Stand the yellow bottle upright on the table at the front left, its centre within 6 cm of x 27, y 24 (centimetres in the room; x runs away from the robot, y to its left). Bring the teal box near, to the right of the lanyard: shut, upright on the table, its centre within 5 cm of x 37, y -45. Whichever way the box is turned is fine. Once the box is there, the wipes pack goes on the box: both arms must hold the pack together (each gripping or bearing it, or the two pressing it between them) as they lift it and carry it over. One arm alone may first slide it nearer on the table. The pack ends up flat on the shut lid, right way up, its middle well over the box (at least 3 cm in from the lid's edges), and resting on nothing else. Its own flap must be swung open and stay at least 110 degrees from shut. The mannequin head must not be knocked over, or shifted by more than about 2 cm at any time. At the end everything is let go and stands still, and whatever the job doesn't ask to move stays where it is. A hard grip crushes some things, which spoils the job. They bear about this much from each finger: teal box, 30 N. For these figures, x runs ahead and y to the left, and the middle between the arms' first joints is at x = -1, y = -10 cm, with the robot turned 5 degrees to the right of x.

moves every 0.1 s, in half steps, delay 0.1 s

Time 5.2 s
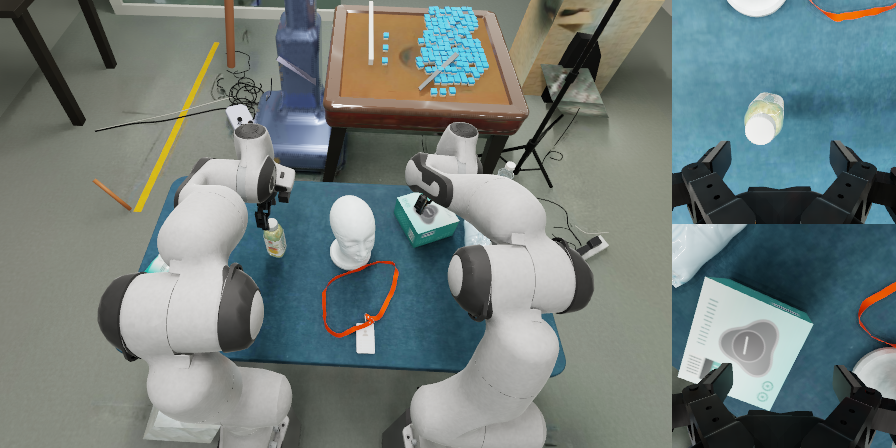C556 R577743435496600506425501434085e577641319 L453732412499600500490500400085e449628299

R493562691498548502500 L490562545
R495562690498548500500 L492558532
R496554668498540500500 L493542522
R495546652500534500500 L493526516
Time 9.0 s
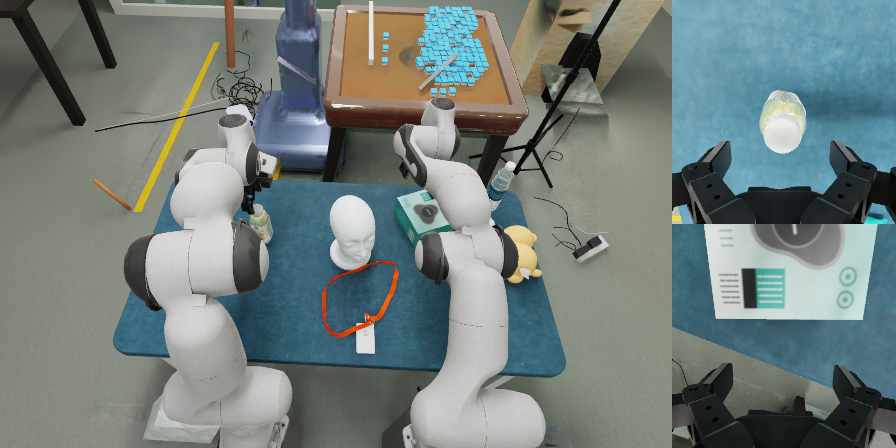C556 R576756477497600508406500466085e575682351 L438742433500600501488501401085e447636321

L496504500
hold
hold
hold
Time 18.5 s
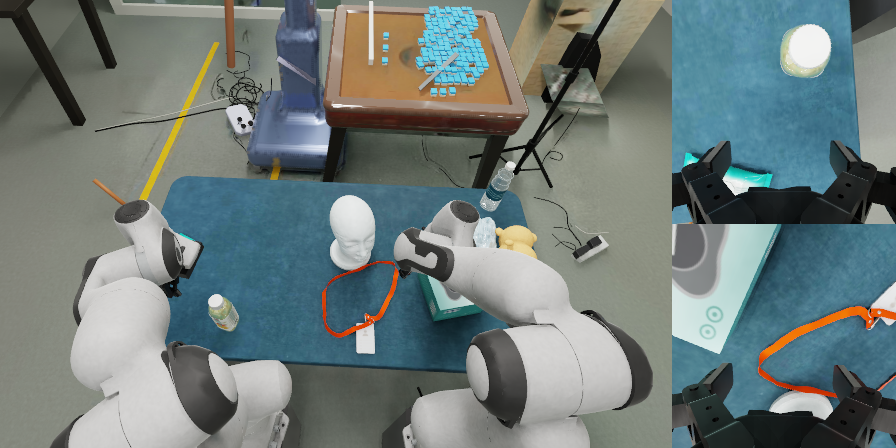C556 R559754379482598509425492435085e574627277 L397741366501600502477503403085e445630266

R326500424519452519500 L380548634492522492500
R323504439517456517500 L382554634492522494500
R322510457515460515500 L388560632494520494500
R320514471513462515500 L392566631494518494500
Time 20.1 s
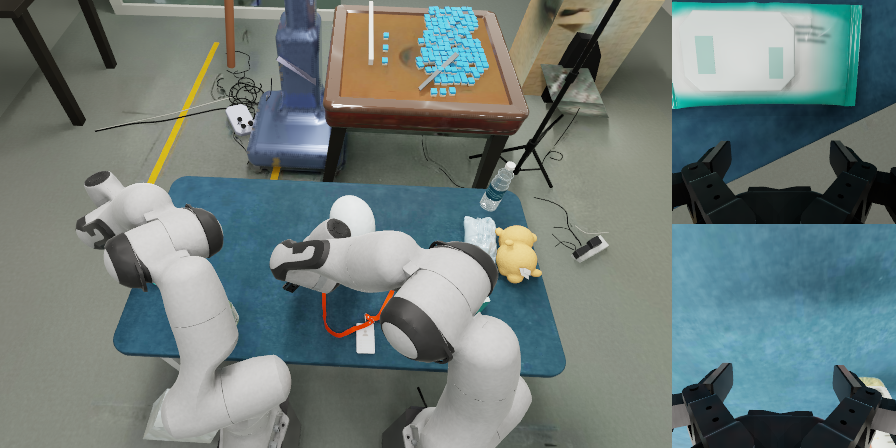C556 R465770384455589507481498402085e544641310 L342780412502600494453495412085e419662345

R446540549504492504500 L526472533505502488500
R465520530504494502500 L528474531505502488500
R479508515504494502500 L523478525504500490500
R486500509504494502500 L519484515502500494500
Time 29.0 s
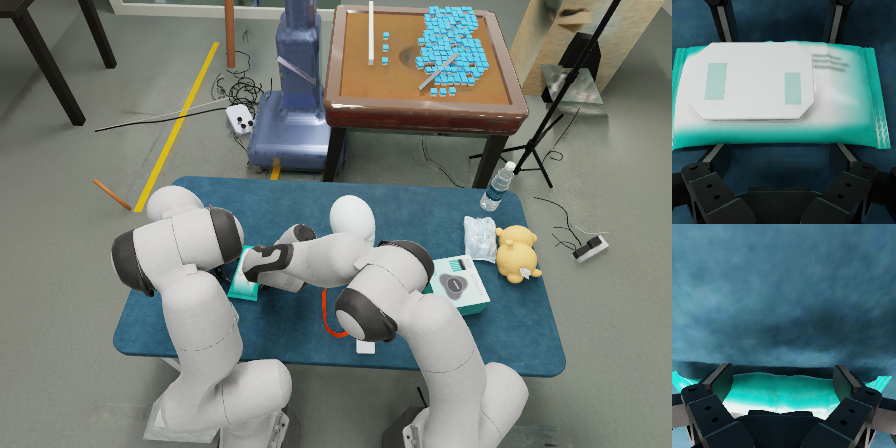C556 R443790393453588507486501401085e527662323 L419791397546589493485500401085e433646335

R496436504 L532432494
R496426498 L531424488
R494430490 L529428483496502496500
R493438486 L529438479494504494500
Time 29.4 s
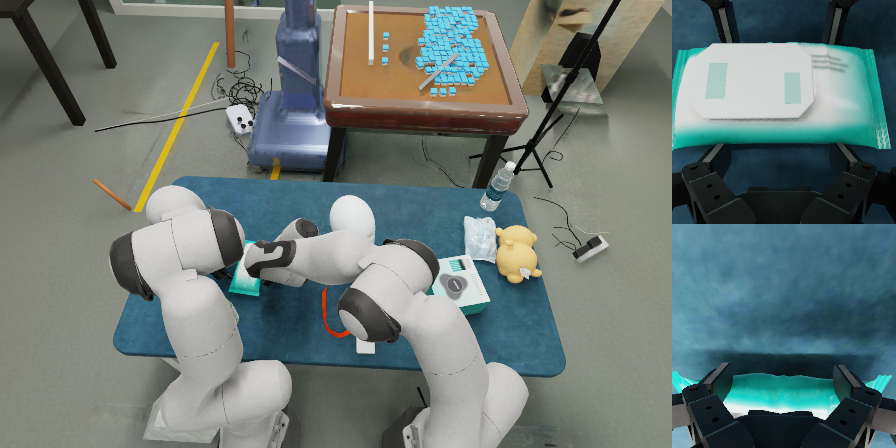C556 R445784395453588508486502401085e528660321 L421785399545589496487502401085e435643331

R489454485 L525454477494504494500
R487468487 L523468479494504492500
R485476487 L521478479492504494500
R485482489 L519482481492504494500
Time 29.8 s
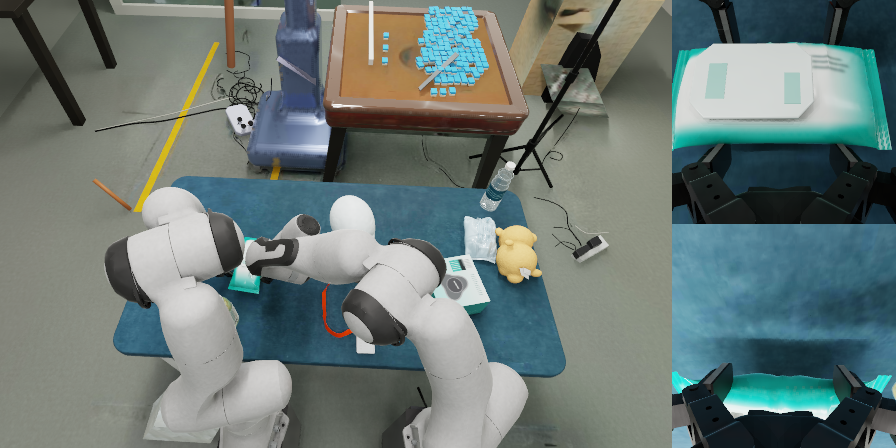C556 R446780394453588508486502401085e530656319 L422780398545589496487503401085e436640327

R484482491 L519484483492504494500
R484482493 L519482485492504494500
R484480493 L519482485492504494500
R484480493 L519482485492504494500
R484480493 L517482485494504494500
R482480493 L517482485494504494500
R482480493 L517482485494504494500
R482480493 L517482485494504494500
R482480493 L517482485494504494500
R482480493 L517482485494504494500
R490466490 L525468483494504494500
R497452488 L533454480494504494500
R511430481 L547432474494504494500
R523410475 L558412467492504494500
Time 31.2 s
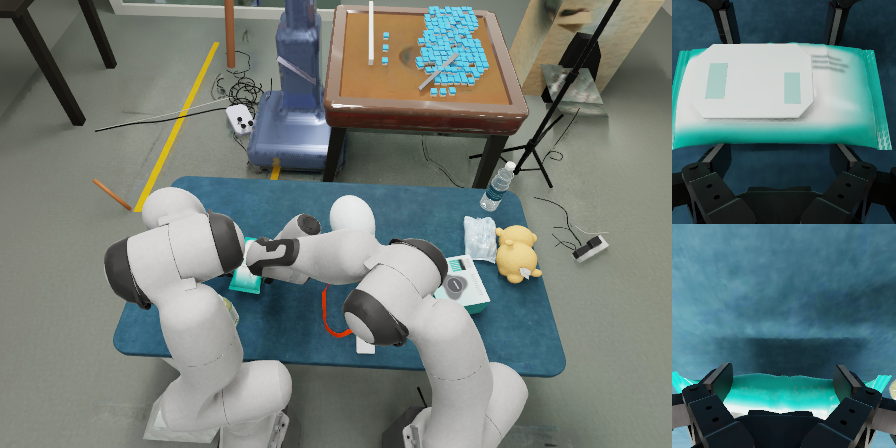C556 R447779394454588508486501401085e531655318 L423779398545589496486502401085e437639326

R538398466 L572400456492504494500
R548392458 L584394448492502494500
R561394447 L597398437494502494500
R571400438 L607404429494502494500
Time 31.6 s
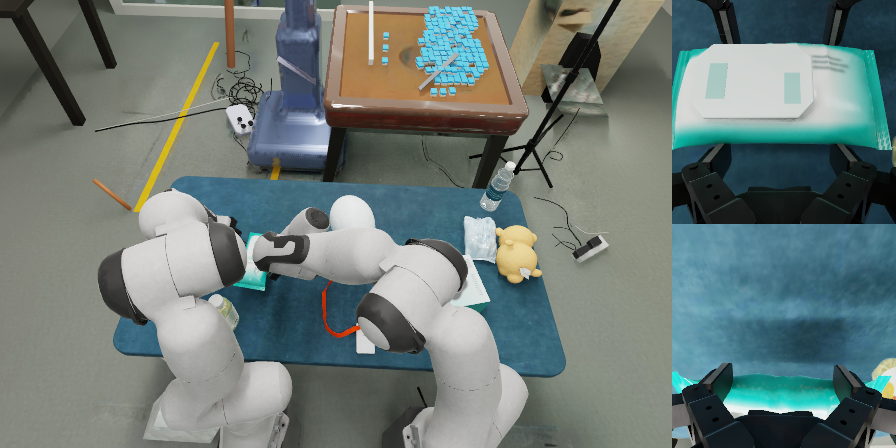C556 R453768392453588508485501401085e537647313 L429768396545589496486502401085e440634317

R581412430 L616416420494502494500
R586422426 L622424414492500494500
R590430422 L624434410492500494500
R590436422498496502500 L626440410494500496500
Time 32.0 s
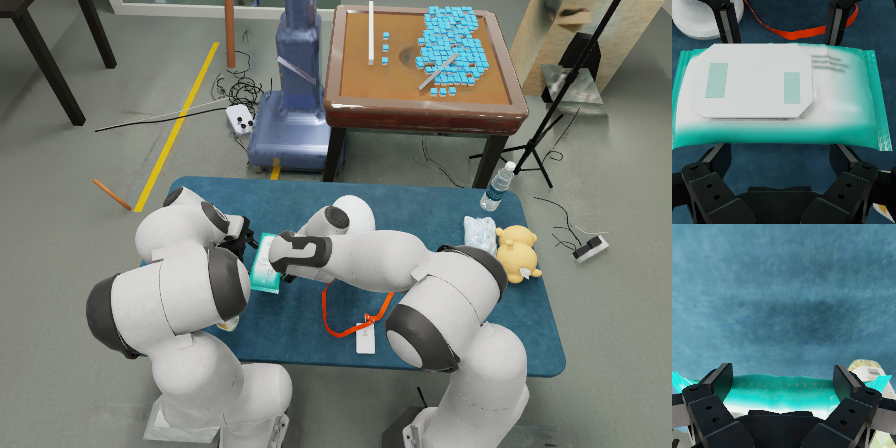C556 R467758384454589507485500401085e548637303 L443759388546589496486502401085e444629302

R590440422 L626442410494500496500
R590442426 L626444412
R593444429502496504500 L628448418
R595446433504496506500 L630450422498498496500
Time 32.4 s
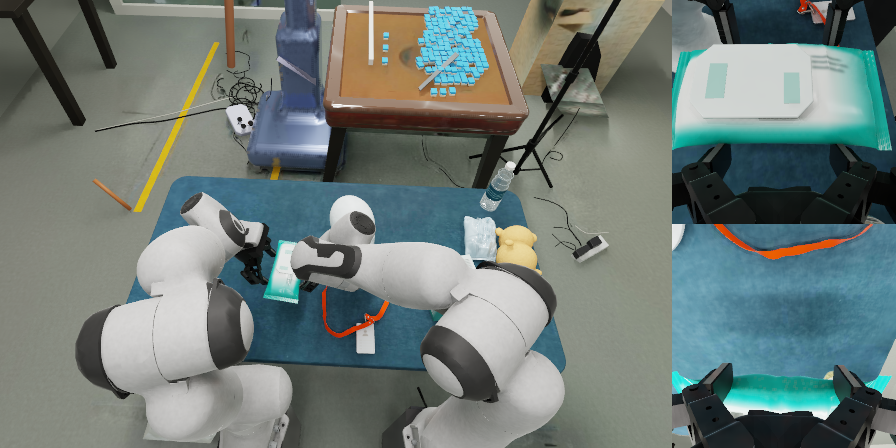C556 R482753374455589505486499401085e559630292 L458753378546589494487500401085e447627287

R599450441504496506500 L635454429
R601452445504496504500 L637456433
R604454453504496504500 L639460441500496496500
R606454459504494504500 L642462447500496494500
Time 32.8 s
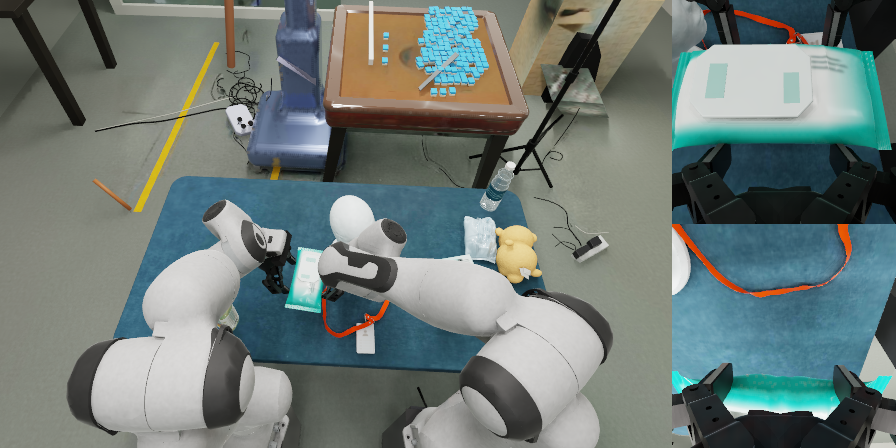C556 R498749366454589505487499401085e570627279 L474749369545589494488499401085e449628273

R609458467504494504500 L644464453500494494500
R611460473504492504500 L644468459500494494500
R611464481504492502500 L645472467500494496500
R611468487504492502500 L645474473500494496500
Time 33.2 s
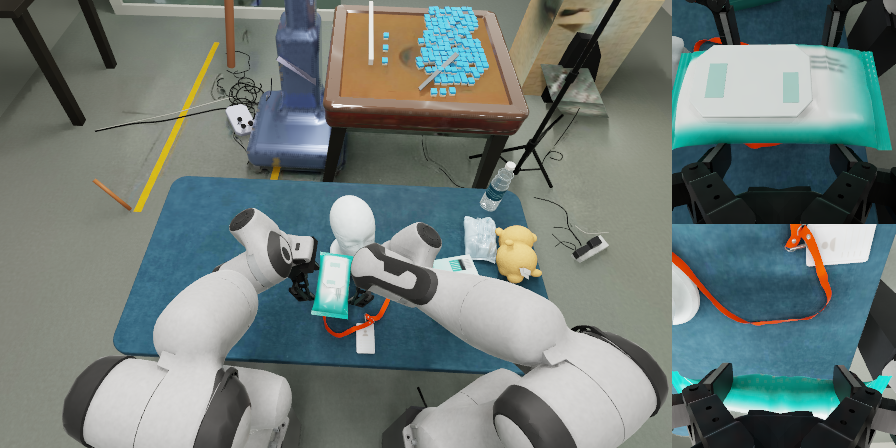C556 R516746361453588503491499400085e579628267 L492746364546589496492500400085e449629265

R612472493504492502500 L645480481498494496500
R614476498504492502500 L648482487498494496500
R616480504504492502500 L648488495496496496500
R619486510504492500500 L652492503496496496500
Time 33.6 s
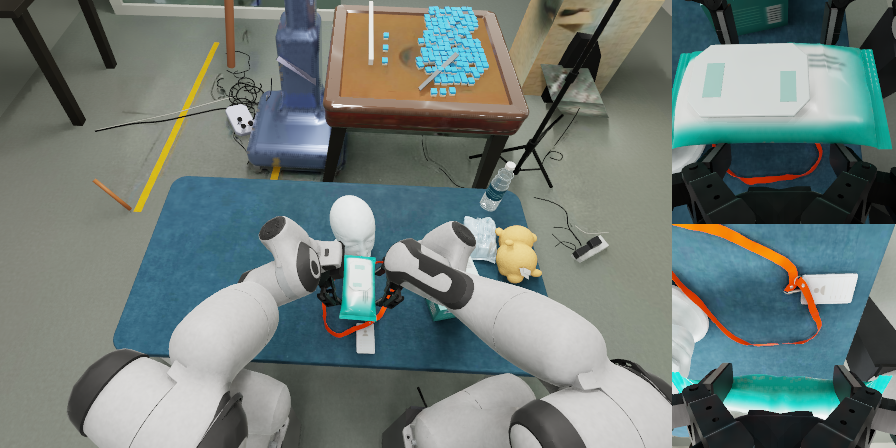C556 R534745360452588501495498400085e583629260 L510745361546589500496502400085e450630264

R619492514504492500500 L655498512494496494500
R619496518502492500500 L657502520496494494500
R619500522502492500500 L656506530496496494500
R619508526500492498500 L656510536496496494500
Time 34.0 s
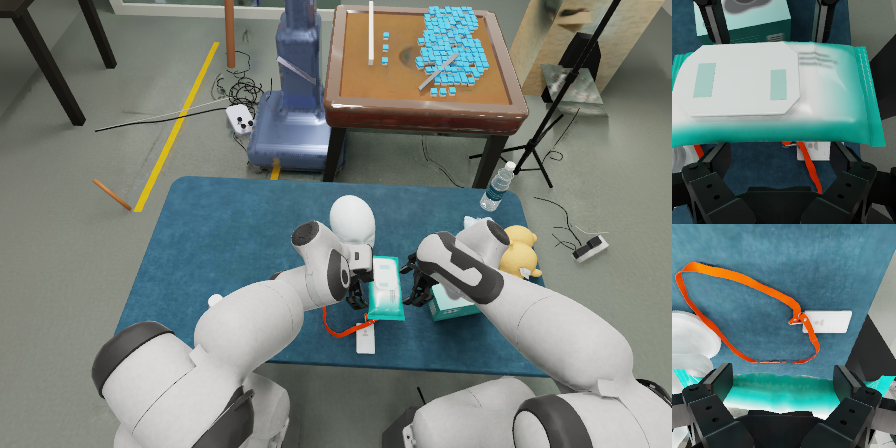C556 R552744361451587502498500400085e585629258 L527745359546589501499502400085e453628271

R622516530498494498500 L656514544494498494500
R622524532496494496500 L657518550494498494500
R620532530494494496500 L653522561496498494500
R622538532494494494500 L647528567
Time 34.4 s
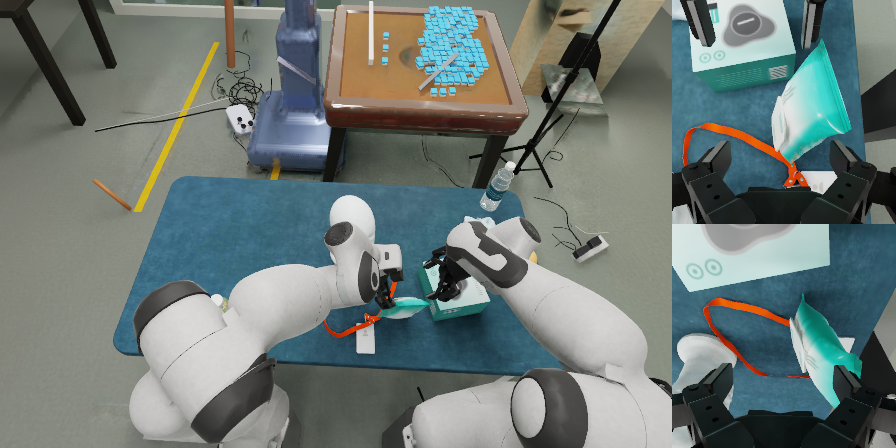C556 R569745366450587504498503400085e585629263 L546747361546589501500501400085e459628284

R624544534494494494500 L642536573
R624546536494494494500 L638542577
R622548538494494496500 L634544578
R616548540494494498500 L632544580
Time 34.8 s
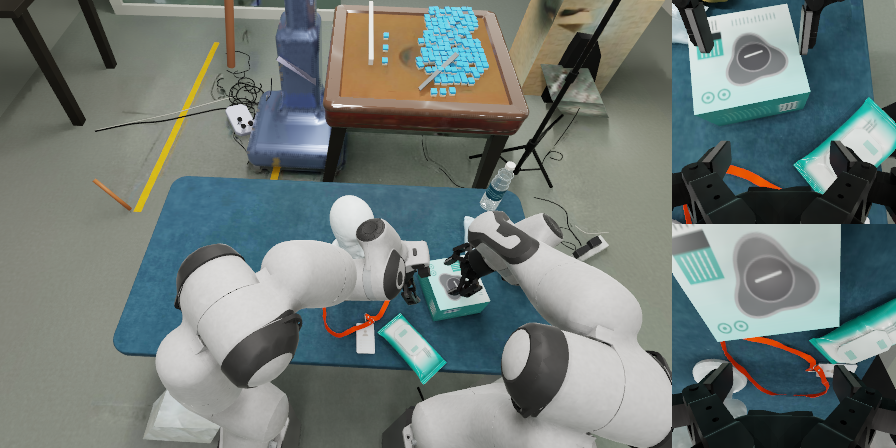C556 R587750371452588503498503400085e585628275 L564751366547588500499501400085e467631301

R602544537494496500500 L618540576
R588540536494496500500 L604536575
R567534527494496500500 L581530568
R549526522494496502500 L563524563
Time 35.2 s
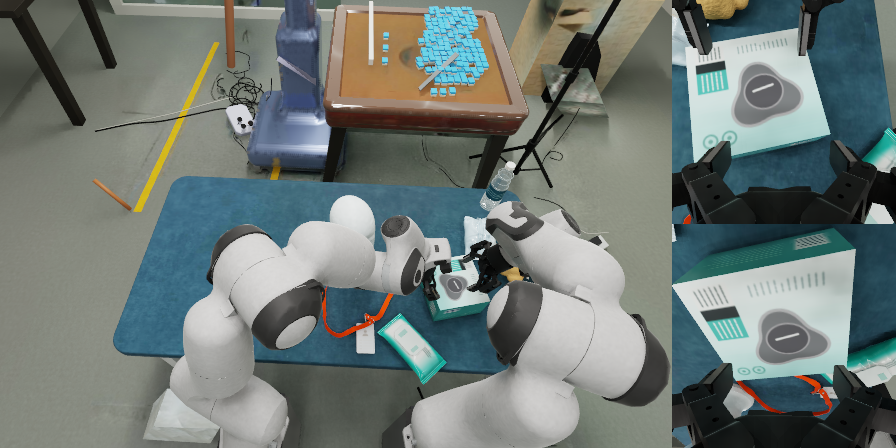C556 R601754376453588502499502400085e583629289 L579756371547588499499499400085e474637314

R531518513 L541516554
R516512507 L526510549
R508508502 L516508543
R504504498 L510506542
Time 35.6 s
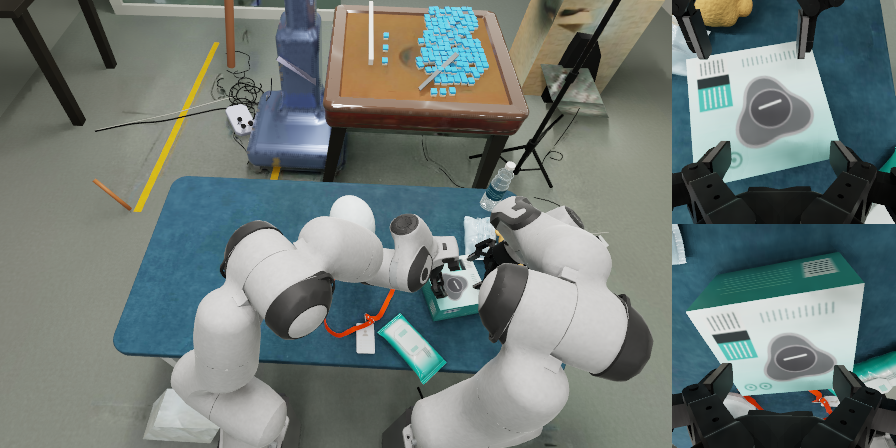C556 R606757378454589500500500400085e583631296 L584758373548588498499498400085e478640318

R504504496 L508504540
R504504496 L508504540
R504504498 L508506536
R504504498 L507506524
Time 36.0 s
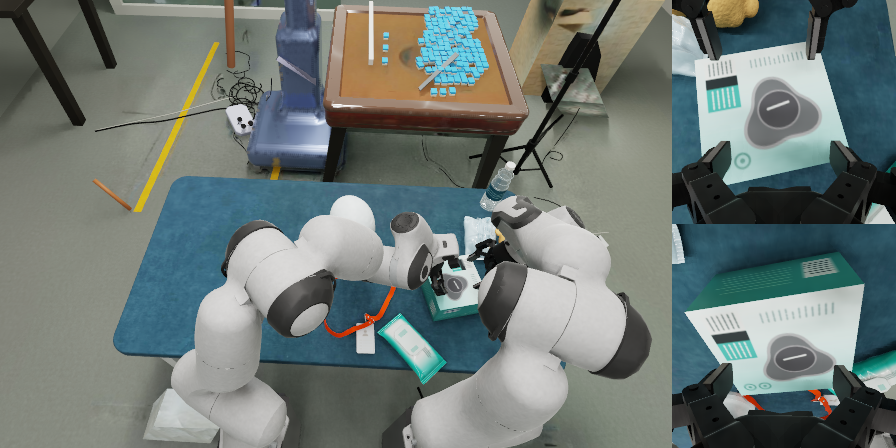C556 R606757378452588500501500400085e583631297 L584758376548588500500499400085e478641319

L507506512
L504502502
L502498496
L500496496
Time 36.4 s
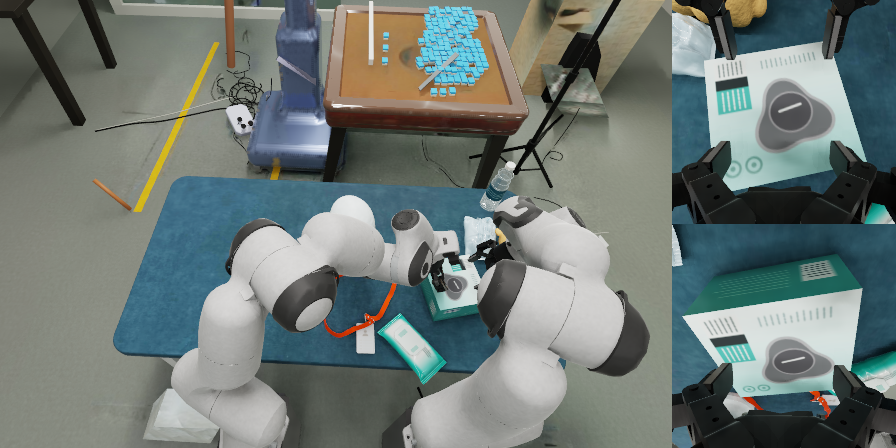C556 R607757378452588499501500400085e583631298 L585759378548588500501500400085e479642321

L498496498
L496496498
L494496498
L494496498
L494496498
L494496498
L494496498
L494496498
L494498498
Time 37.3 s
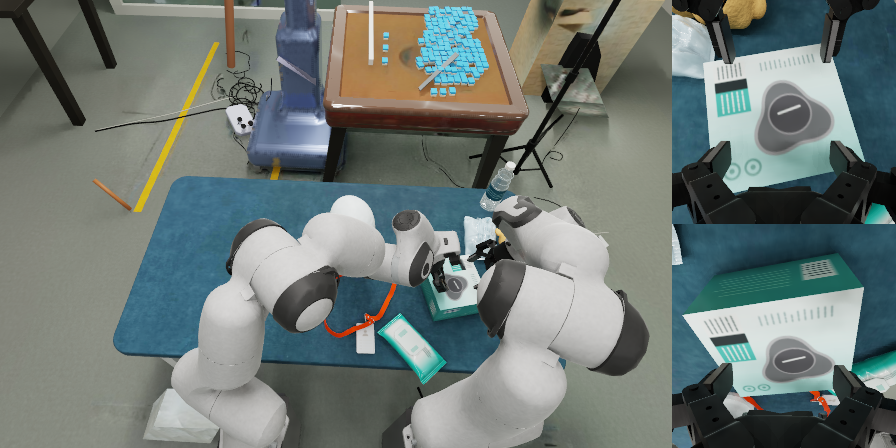C556 R606757378452588499501500400085e583631298 L586759378548588500500500400085e480642321

L494500498
L494500496
L496502496
L496502496
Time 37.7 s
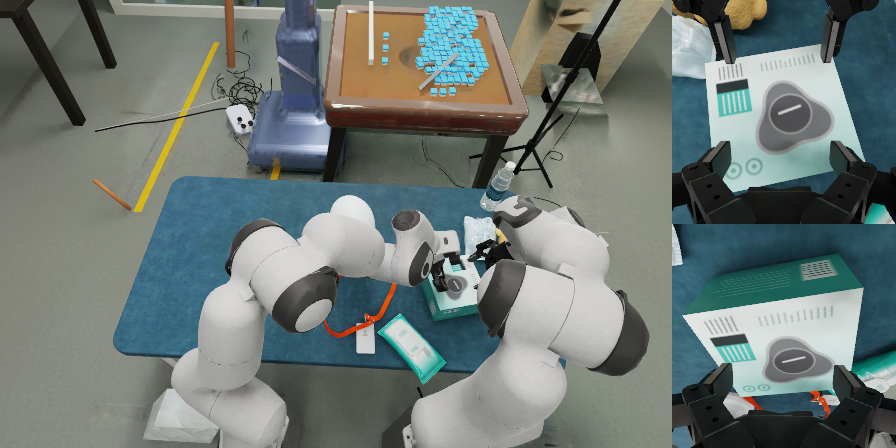C556 R606757378452588499501500400085e583631298 L585758378548588500501500400085e479642320

hold
hold
hold
hold
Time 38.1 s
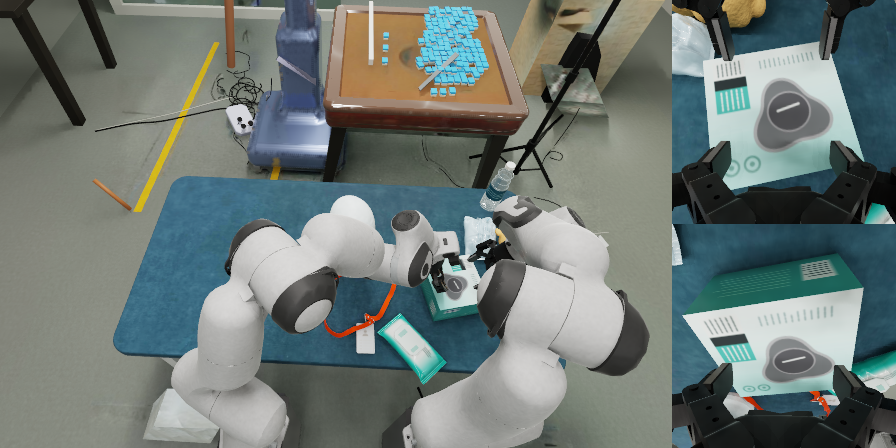C556 R606757378452588499501500400085e583631298 L585758378548588500500500400085e479642320

hold
R502496498502498498491 L478504493498490510500
R504494496502496498491 L455510486497482518500
R506492494502494498484 L431520477497472530500
R508492492502492498490 L416524468496466538500
R509492488502488498484 L434546469495474530500
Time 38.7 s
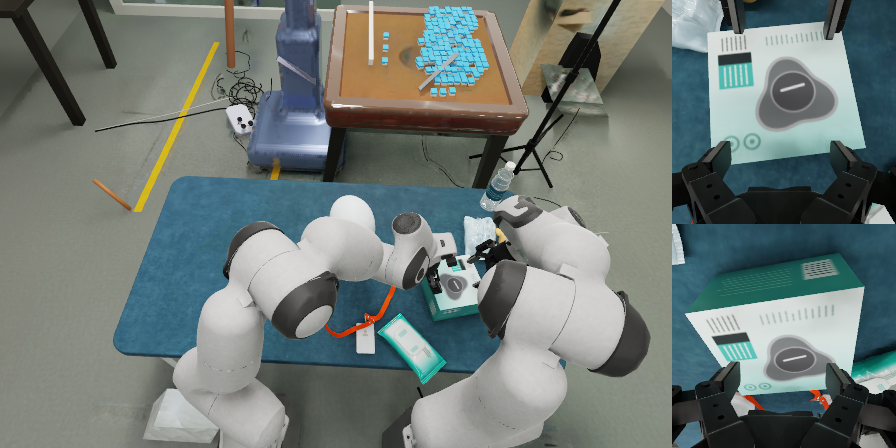C556 R606757378452588500501500400069e583631298 L578761377539592504510500401085e479640317

R511492483502488496491 L457564474497484518500
R513490481500486496483 L481586485498494510500
R513490479500484496489 L498602496
R513488479500484496481 L520596507
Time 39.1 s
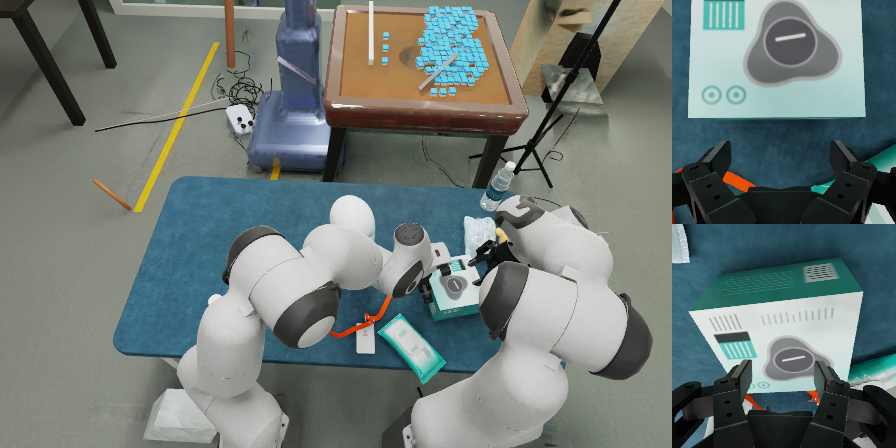C556 R607756378452588500504502400050e583631297 L571769373529596505519499402085e481640315

R515488479500484496489 L539586512
R515488479500484496479 L555558517
R515488479500484496489 L569532523
R515488479500484496482 L573516526
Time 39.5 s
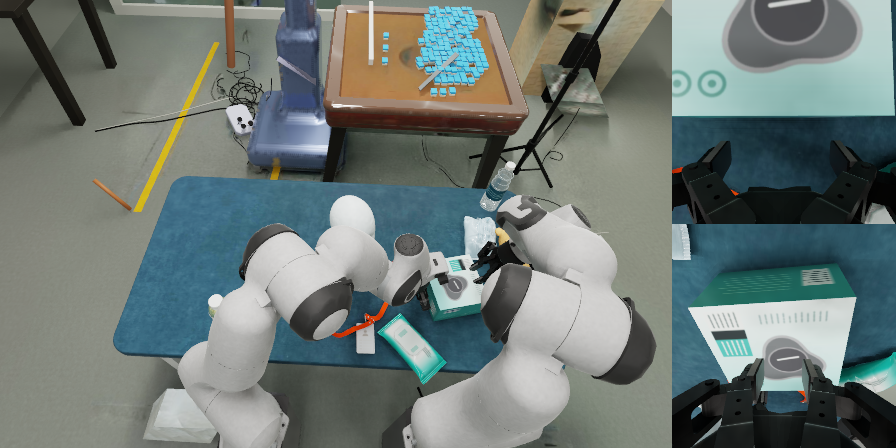C556 R608755376453588499509503400030e584631296 L572779372528596504519499402085e486644319

R515490479498486496491 L573510524
R515490481498486496484 L535504516
R515490481498486496492 L500498508
R515490481498486496486 L468490496
